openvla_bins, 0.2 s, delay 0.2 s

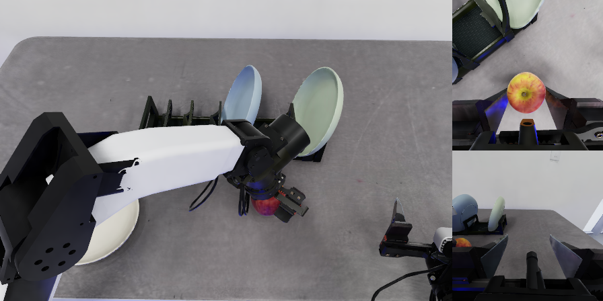R 315 92 535, 13 -67 73, 99 8 -10, 85. L 81 91 671, 22 38 90, 76 51 -40, 64. Camera 622, 0 -61 -79

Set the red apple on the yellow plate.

128 128 128 128 128 128 255 128 120 117 128 128 128 70
